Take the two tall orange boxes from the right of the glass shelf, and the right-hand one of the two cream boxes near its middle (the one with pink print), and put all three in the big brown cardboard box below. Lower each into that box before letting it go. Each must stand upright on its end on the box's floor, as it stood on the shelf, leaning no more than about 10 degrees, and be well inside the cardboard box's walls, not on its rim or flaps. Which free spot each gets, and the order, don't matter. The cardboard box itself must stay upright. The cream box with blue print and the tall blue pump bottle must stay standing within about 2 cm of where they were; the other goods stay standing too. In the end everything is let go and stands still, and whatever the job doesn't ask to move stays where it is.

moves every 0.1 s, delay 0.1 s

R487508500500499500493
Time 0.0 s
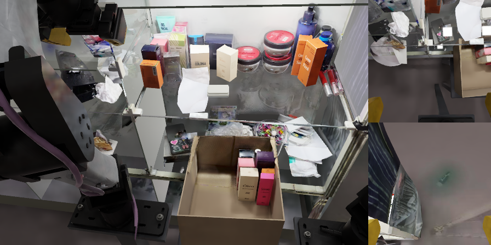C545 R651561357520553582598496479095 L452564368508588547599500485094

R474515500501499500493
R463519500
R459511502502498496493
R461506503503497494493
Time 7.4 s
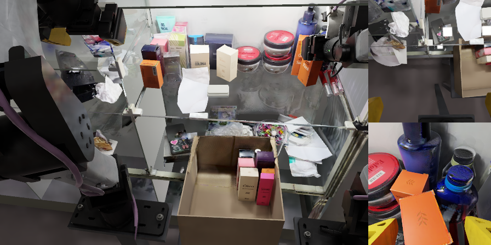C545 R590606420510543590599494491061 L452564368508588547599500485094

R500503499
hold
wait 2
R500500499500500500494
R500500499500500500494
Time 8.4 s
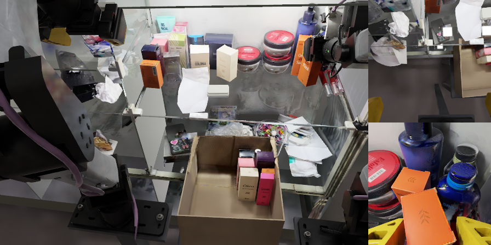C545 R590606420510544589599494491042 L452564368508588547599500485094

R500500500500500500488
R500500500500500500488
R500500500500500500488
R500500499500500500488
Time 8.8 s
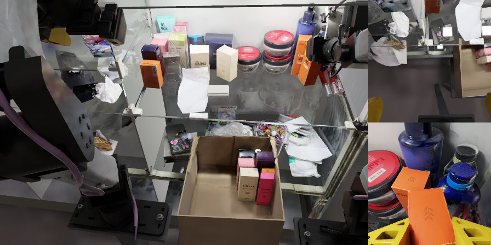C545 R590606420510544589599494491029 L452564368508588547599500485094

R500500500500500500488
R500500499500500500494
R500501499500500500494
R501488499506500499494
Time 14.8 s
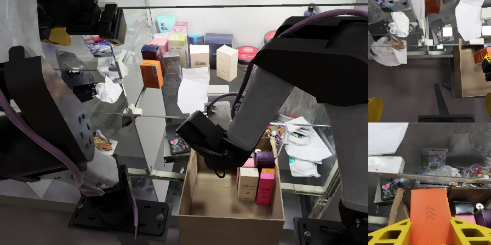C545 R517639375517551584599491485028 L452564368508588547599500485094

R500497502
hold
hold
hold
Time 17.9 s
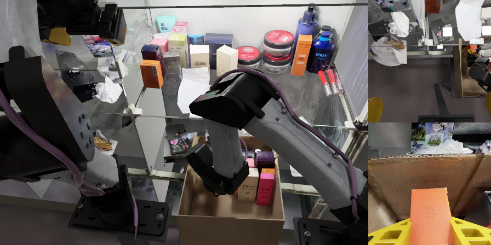C545 R517678387520550585598491482028 L452564368508588547599500485094

R496507507499497501500
R497509505499497501500
R497511504498497501500
R497510504498498501500
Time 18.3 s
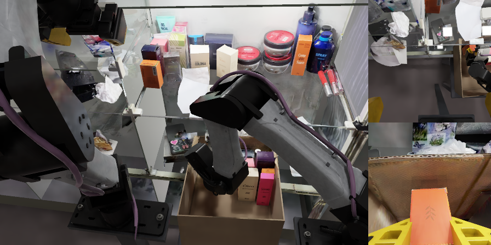C545 R517680388519550585598491483028 L452564368508588547599500485094

R497506505
R497504505
R498504503
R499504503
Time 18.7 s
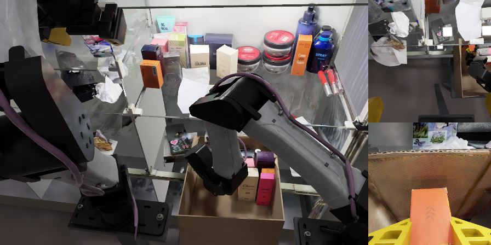C545 R517681388519550585598492483028 L452564368508588547599500485094

R499504503
R499504503
R499503502
R498502501
R498501500
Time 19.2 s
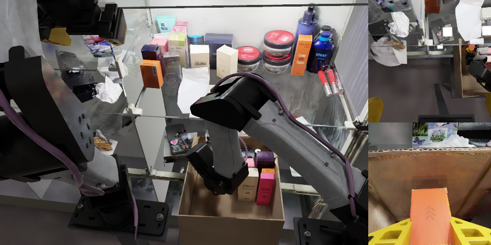C545 R517682389518551584598492484028 L452564368508588547599500485094

hold
hold
hold
hold
R500499500501500500530
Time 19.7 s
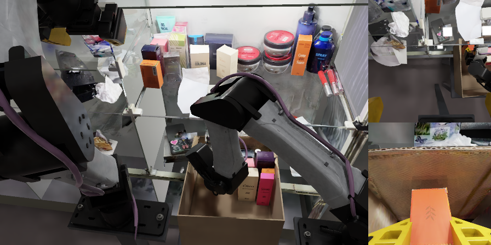C545 R516682389517551584599492485033 L452564368508588547599500485094

R500499500501500500530
R501500499500500499518
R502502498
R502503498
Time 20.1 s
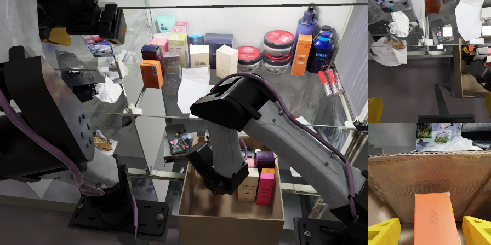C545 R516681389516550585599494485057 L452564368508588547599500485094

R502502498
R502497494
R502493490
R502481477
R498467466
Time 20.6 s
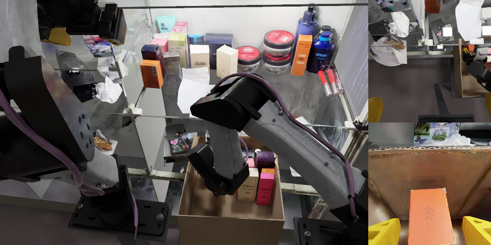C545 R518681384518552583598489486057 L452564368508588547599500485094

R494445468502501502500
R492430476504502504500
R508426486504505504500
R523430490503506502500
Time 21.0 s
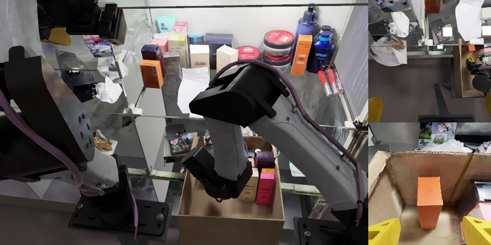C545 R516661376515551585599492487057 L452564368508588547599500485094

R538439491502508500500
R546445491502508499500
R551448493502509498500
R552448492502508498500
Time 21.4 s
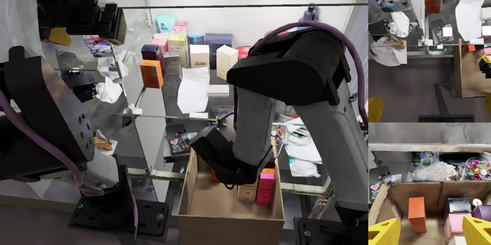C545 R529643374521549585598494480057 L452564368508588547599500485094

R551447492502508498495
R551448491502507497495
R551451490501506496495
R552454489500506494500
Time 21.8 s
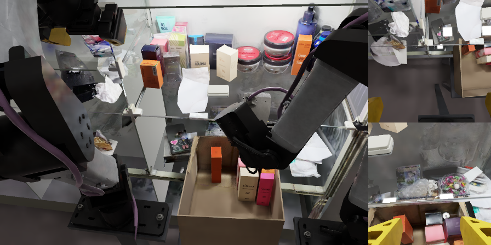C545 R542626373526545586596498472052 L452564368508588547599500485094

R552457487498505494500
R551459486497505494500
R550467496495503494500
R548474508493502493500
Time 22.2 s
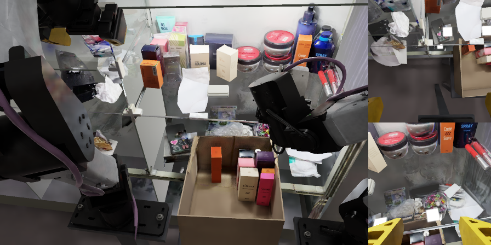C545 R558608372535540585593500462051 L452564368508588547599500485094

R534487523493498494500
R517492534495494497500
R505495541498492500500
R501493546501492502500
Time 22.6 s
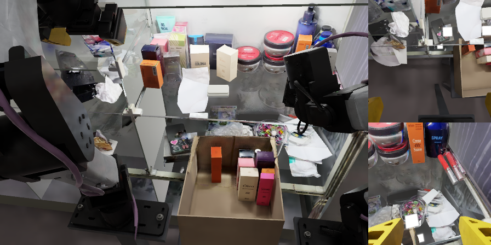C545 R571609379542546578590488458051 L452564368508588547599500485094

R501486550505493503500
R501482552507493504500
R502482553508493503500
R503483552507494503500
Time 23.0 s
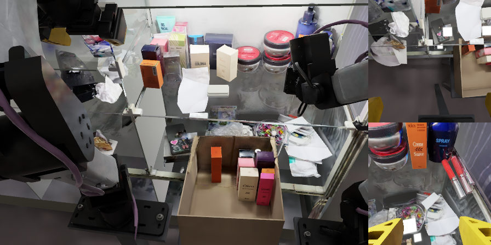C545 R575610393541548578591488460051 L452564368508588547599500485094

R502483549507494503500
R499483537507495503500
R499483531507495503500
R499485527506496502500
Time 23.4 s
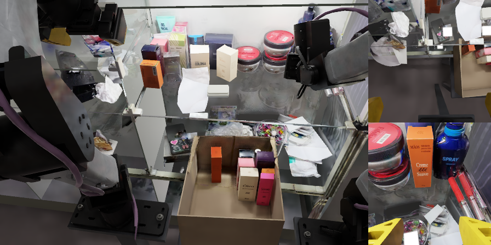C545 R578610405539547579592489462051 L452564368508588547599500485094

R501486527505496502500
R500486525505497502500
R499486521505497502500
R499487518505497502500
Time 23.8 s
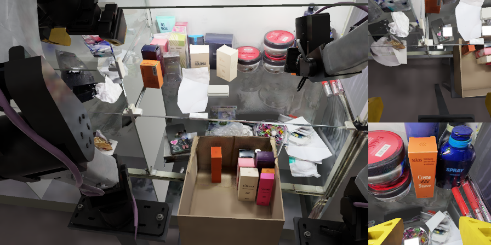C545 R579609411538547580592490462051 L452564368508588547599500485094

R499488516505497502500
R499488515505497502500
R499487516505497502500
R499486516505497502500
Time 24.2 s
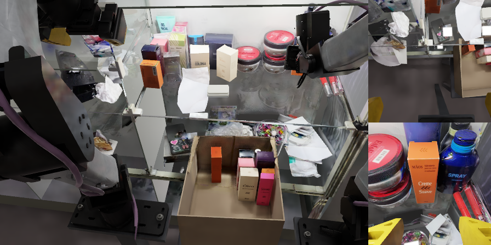C545 R580610414538547580592490462051 L452564368508588547599500485094

R498486513505498502500
R497487510505498502500
R496488508505498502500
R496489507505498502500
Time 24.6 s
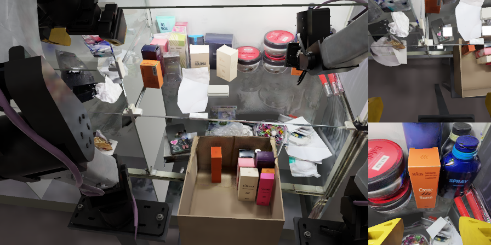C545 R580609415538547580592490462051 L452564368508588547599500485094

R496488507505498502500
R496487507505498502500
R497489506504498502500
R498491505503498502500
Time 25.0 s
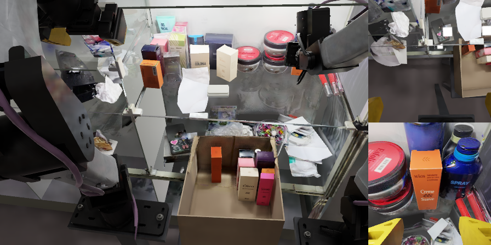C545 R579608416536545582593492463051 L452564368508588547599500485094

R499494502
R500496501
R500497500
R501497500
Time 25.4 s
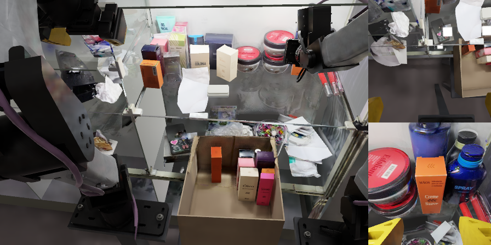C545 R579607417535545582593493464051 L452564368508588547599500485094

R501498499
R501498499
R500498499
R500498499
R500498499
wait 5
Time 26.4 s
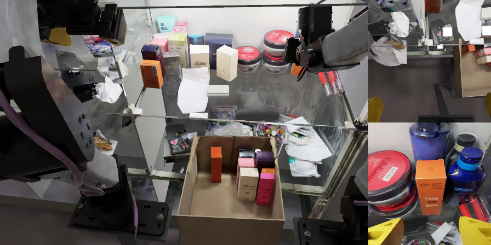C545 R579606417535544583593493464051 L452564368508588547599500485094

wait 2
R504502511
R507502521
R509504528498500500500
R507513521496499500500
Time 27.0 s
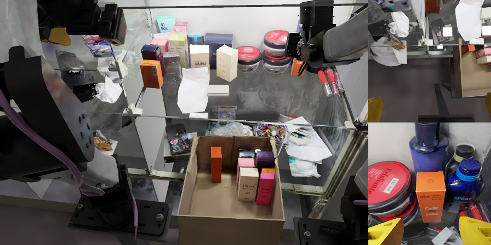C545 R581603423536543583593495463051 L452564368508588547599500485094

R505516516495498500500
R503517513495498500500
R503517514496498500500
R503516513496498499500
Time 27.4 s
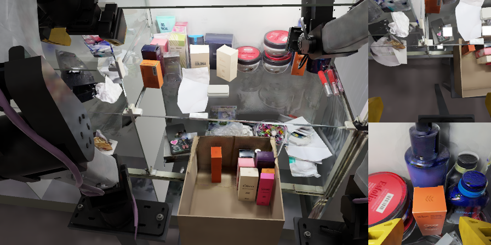C545 R583604426535544583593495463051 L452564368508588547599500485094

R502517510496498499500
R502518510495499499494
R502519510494499500494
R502519510493499500495
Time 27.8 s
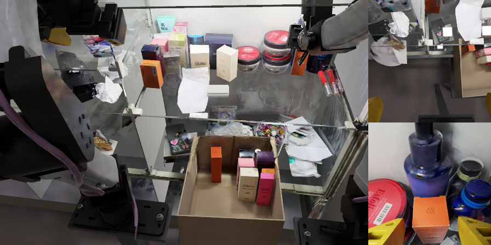C545 R583604430535544583593495463045 L452564368508588547599500485094

R502519508493499500500
R502518505494499500500
R501516503496499500500
R501515502497499500500
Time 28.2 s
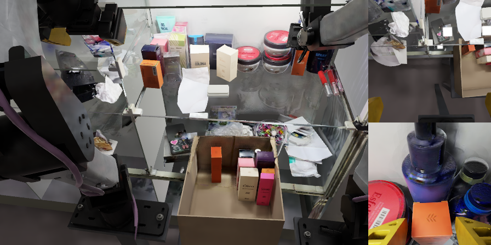C545 R584605431535547581593494463044 L452564368508588547599500485094

R500515502497499500500
R500515502497499500500
R500515502497499500500
R500513502497499500500
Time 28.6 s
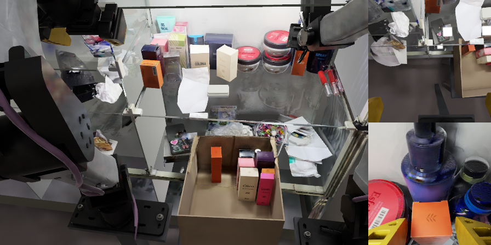C545 R584606431535547581593494464044 L452564368508588547599500485094

R500509501
R500503501
hold
hold
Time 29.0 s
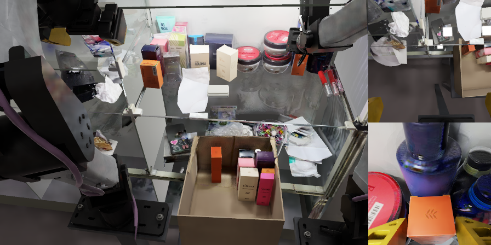C545 R584608431534549580593493464044 L452564368508588547599500485094

hold
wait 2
R500500500500500500494
R500500500500500500494
R500500500500500500488
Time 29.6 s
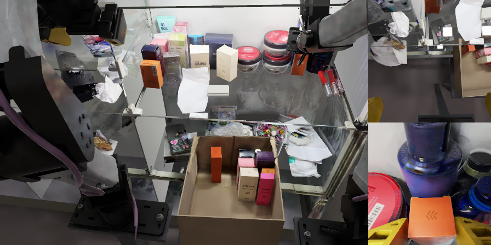C545 R584608431534549580593493464037 L452564368508588547599500485094

R500500500500500500488
R500500500500500500488
R500500500500500500488
R500500500500500500488
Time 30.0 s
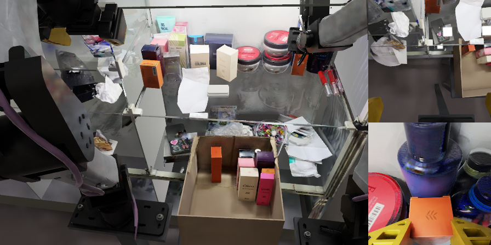C545 R584608431534549580593493464030 L452564368508588547599500485094

R500500500500500500494
R500500500500500500494
R499489500506500499494
R498478500512500499504
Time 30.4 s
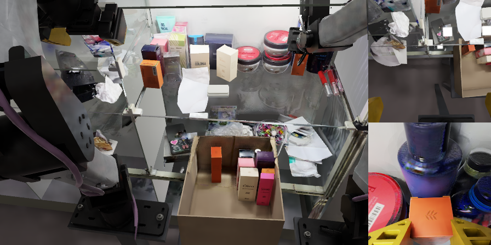C545 R584608432534548581593493464030 L452564368508588547599500485094

R496466497519500498500
R495456494524500498500
R495450489525501497500
R493446486525501497500
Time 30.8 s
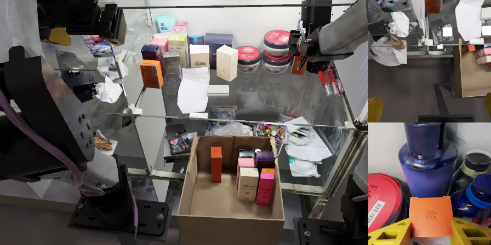C545 R584607429534540585593495464030 L452564368508588547599500485094

R490453476520501497500
R488464466514502497500
R492471472511502498500
R490474470509502499500
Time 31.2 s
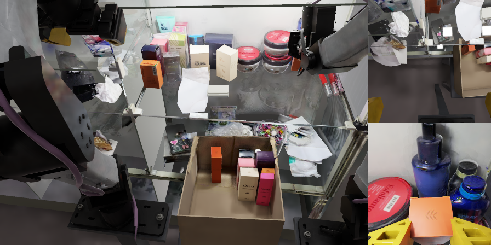C545 R580602420534531589594496465030 L452564368508588547599500485094

R488475467509502499500
R486477465508502500500
R483476463508502500500
R484477463508503501500
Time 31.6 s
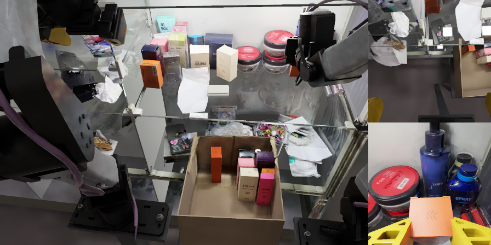C545 R575600412534529589594495466030 L452564368508588547599500485094

R485482462507504502500
R484486461505504503500
R483492459503505503500
R484496459502505502500
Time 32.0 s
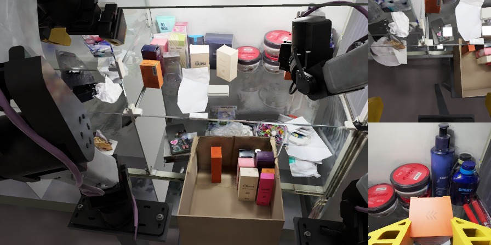C545 R568596401533527591594496467030 L452564368508588547599500485094

R482500461499505502500
R481502462497506502500
R479504462495506503500
R489504469496506502500
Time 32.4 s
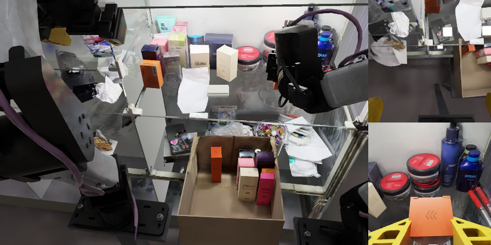C545 R556597390530531590595496470030 L452564368508588547599500485094

R490505471495507502500
R486505471495507502500
R476503468495506502500
R483496476498506503500
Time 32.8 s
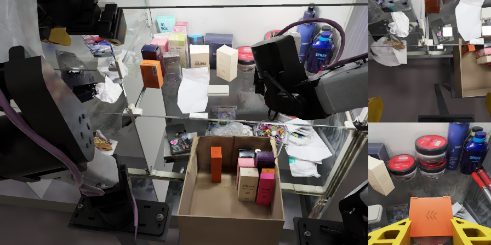C545 R548600383530538588595493470030 L452564368508588547599500485094

R487497478498508502500
R486502476497509501500
R478505472496508500500
R486505478497507500500
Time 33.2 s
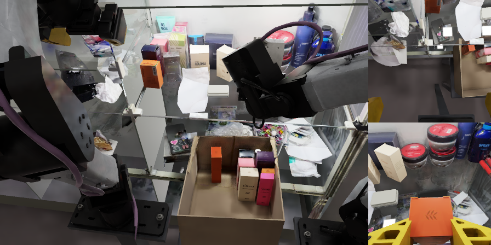C545 R538601377529543586595495470030 L452564368508588547599500485094

R492513483497506499500
R493520487498504498500
R485526488497502497500
R481529493498499499500
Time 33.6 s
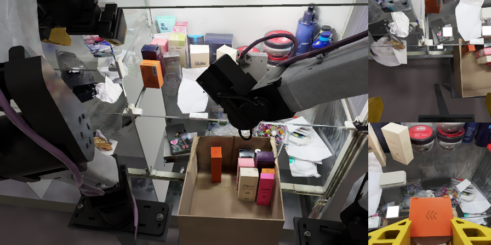C545 R532609372530549582595491471031 L452564368508588547599500485094

R482529500499499501500
R482529504500498503500
R486520503501498504500
R483521503501497504500
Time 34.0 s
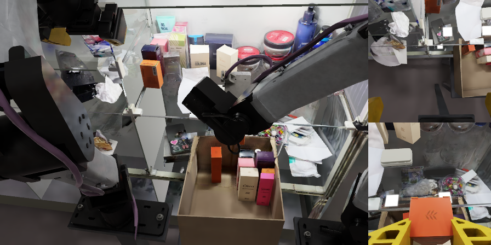C545 R527620373529552581596488474031 L452564368508588547599500485094

R482525503501496504500
R480532502499495502500
R485526500499495501500
R486519500500495502500
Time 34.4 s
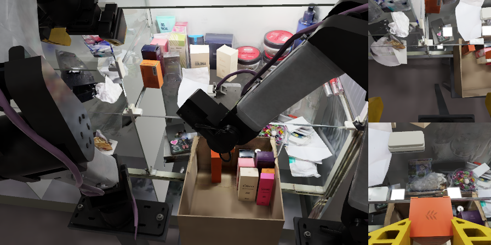C545 R522630374525555580597489478031 L452564368508588547599500485094

R486514501501496503500
R488515500501496502500
R490514500500497501500
R491509500501497501500
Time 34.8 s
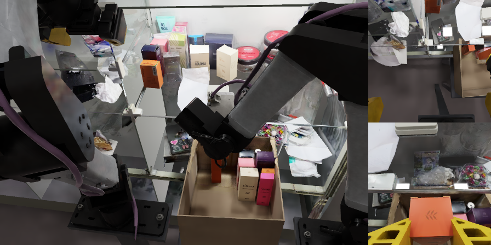C545 R519635375521556580598491481031 L452564368508588547599500485094

R492506500
R492504500501498501500
R492504500
R492504500
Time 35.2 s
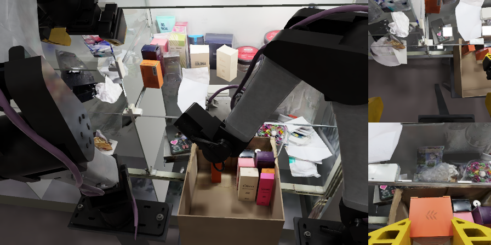C545 R517638376519557580598491483031 L452564368508588547599500485094

R493504500501498500500
R495502499
R496499499
R498497499
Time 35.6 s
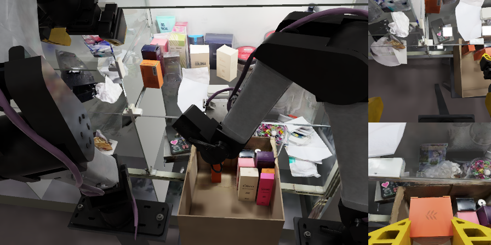C545 R516640376518558580598491484031 L452564368508588547599500485094

R498497498
R499497498
R499497498
R500498498
